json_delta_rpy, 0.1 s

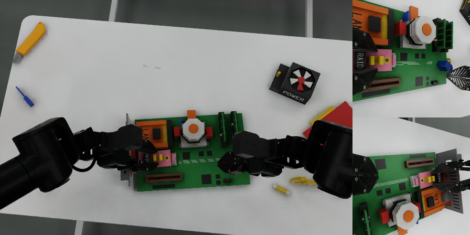R 360 -61 86, -1 57 -82, 100 0 -1, 0. L 366 128 50, 10 -62 -78, -99 -17 1, 28. Camera 128 38 1158, 31 3 -95, 10 -99 0

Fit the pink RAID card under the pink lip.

{"left": {"position": {"x": 0.1, "y": -0.5, "z": -0.5}, "rotation": {"roll": 1.4, "pitch": 0.3, "yaw": -0.1}, "grip": 0.15}}
